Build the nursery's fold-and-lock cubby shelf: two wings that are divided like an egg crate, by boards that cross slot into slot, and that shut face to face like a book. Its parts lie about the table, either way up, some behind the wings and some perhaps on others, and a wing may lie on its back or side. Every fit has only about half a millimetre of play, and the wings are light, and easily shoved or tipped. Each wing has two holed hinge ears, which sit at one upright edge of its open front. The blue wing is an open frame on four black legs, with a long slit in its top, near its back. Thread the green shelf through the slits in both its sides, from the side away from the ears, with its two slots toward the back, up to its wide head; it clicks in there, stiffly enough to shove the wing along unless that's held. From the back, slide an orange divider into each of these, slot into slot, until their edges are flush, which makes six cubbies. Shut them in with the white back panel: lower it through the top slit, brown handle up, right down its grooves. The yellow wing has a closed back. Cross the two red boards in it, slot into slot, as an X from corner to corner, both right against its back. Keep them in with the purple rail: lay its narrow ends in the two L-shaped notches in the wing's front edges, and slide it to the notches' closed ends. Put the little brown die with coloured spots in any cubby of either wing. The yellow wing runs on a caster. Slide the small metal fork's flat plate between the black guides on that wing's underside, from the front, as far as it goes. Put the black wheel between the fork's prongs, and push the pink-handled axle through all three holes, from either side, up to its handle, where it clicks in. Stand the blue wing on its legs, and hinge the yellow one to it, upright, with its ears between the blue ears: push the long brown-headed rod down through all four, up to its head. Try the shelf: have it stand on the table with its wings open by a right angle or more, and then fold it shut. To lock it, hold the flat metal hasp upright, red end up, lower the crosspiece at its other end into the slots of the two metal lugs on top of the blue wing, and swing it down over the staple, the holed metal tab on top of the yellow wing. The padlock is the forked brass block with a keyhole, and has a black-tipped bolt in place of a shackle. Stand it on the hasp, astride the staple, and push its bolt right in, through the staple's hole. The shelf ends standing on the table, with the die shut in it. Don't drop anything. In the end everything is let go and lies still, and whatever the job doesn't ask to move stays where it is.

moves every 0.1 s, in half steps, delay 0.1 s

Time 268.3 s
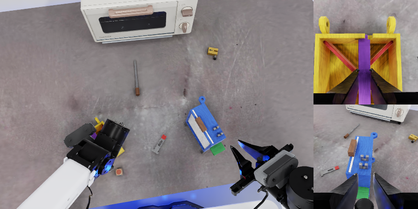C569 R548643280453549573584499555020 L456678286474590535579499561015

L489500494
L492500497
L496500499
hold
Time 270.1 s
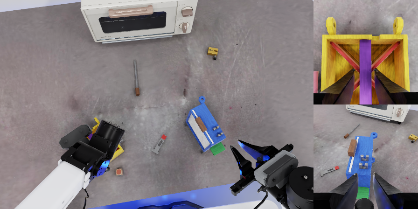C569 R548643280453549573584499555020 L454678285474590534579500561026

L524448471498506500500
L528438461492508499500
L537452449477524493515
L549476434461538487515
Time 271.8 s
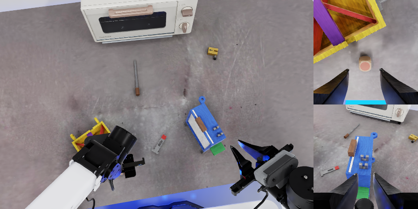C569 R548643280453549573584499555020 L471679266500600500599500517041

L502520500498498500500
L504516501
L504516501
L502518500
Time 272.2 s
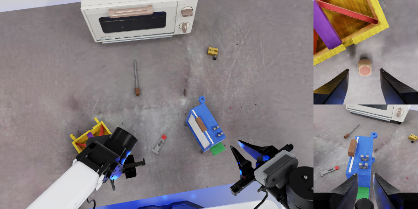C569 R548643280453549573584499555020 L471682266500600500599500517041

L502512500
L502510500
L500514500
L500516500
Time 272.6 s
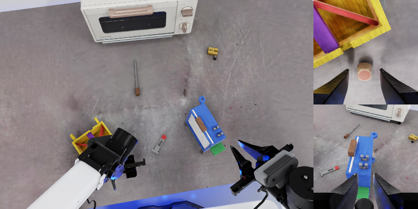C569 R548643280453549573584499555020 L471685266500600500599500517041

L500510500
L502504500
L500502500500500500467
L500502500500500500467
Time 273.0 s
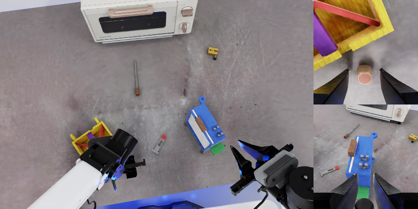C569 R548643280453549573584499555020 L471686266500600500599500517034

L500502500500500500481
L500502498500500500491
L500502498500500500491
L500500498500500500491
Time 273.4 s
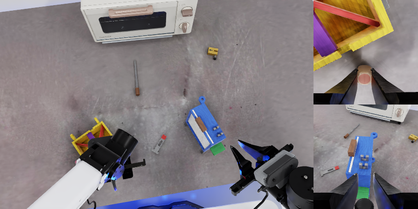C569 R548643280453549573584499555020 L471686266500600500599500517018

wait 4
L500484500
L500466500
L489440509500520500490
L476424513500538500490
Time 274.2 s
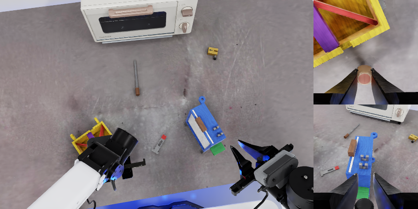C569 R548643280453549573584499555020 L471682266500600500599500515018

L459430521500556502490
L448442523498566502490
L444458529497572504490
L443464531498574502490
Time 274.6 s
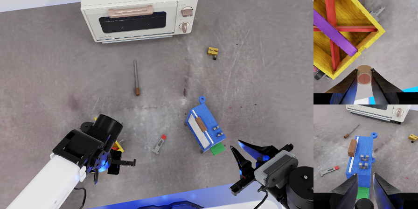C569 R548643280453549573584499555020 L464670271500600500598500483018

L445472531498574502490
L446480529500574502490
L452496526500568500490
L456508524500564500490
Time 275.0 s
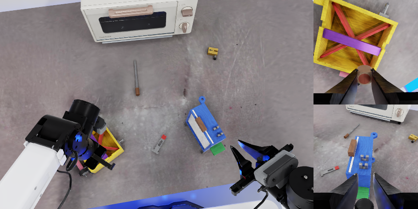C569 R548643280453549573584499555020 L453666277500600500582500442018

L473524520500548500490
L486534516502536500490
L495530509500520498490
L497520506502508498490
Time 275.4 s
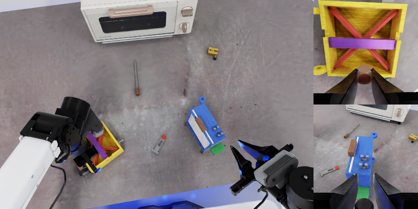C569 R548643280453549573584499555020 L448671279499600499563500422018

L499508506
L501502504
L501498504
hold
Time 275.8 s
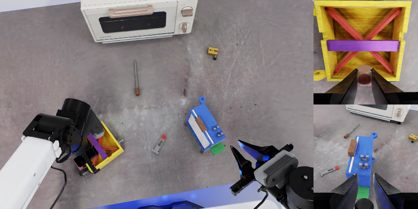C569 R548643280453549573584499555020 L448673280499600500561500421018

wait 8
L500506500
L500512500
L500516500
L500518500
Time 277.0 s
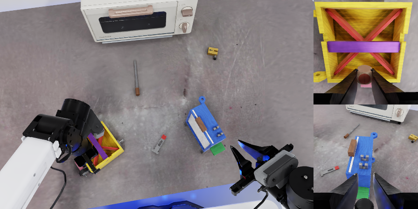C569 R548643280453549573584499555020 L448674280500600500561500421018

L500518500
L500518500
L500518498
L500520498
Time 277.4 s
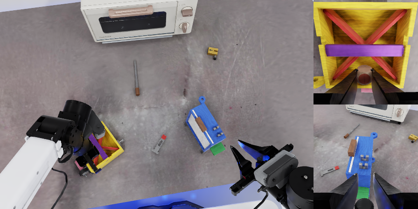C569 R548643280453549573584499555020 L448677280500600501561501421018

L500514498
L500514500
L500516500
L500518498
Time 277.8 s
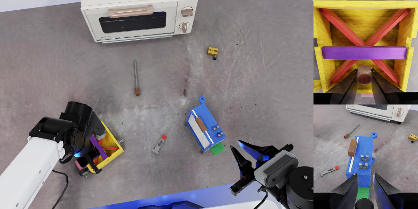C569 R548643280453549573584499555020 L448679280500600500561501421018

L500516498
L500516498
L500518498
L500518498
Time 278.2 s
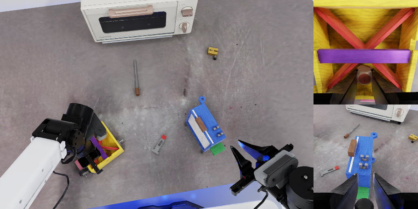C569 R548643280453549573584499555020 L448682280500600500561500421018

L500518498
L500516498
L500510498
L500506498
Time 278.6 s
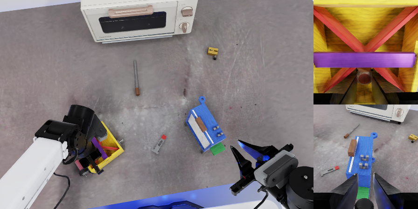C569 R548643280453549573584499555020 L448684280499600500561501421018

L502504498
L502504498
L502504498
L502504498
L502504500
hold
L500500500
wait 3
R487488494494500497500 L500500500500500500514
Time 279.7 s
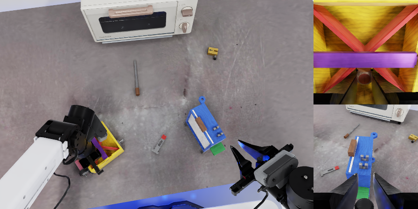C569 R548643280453549573584499555020 L448685280499600500561500421018

R476476487489498492500 L500500500500500500505
R438490495480500485508 L500482500
R404512505472502480508 L502464500
R387532515471502478500 L494438497508492499500
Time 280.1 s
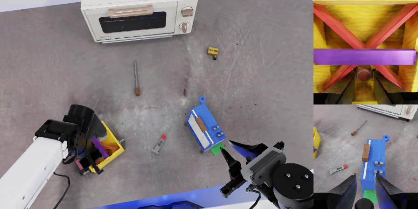C569 R538641279454559566582499558026 L448683280500600500561500421023

R386534521472504482500 L486424488512484498500
R384538522474502482500 L467418477525468495500
R384540522476502483500 L453420471535456493500
R386544523476502483500 L444426470540450489500
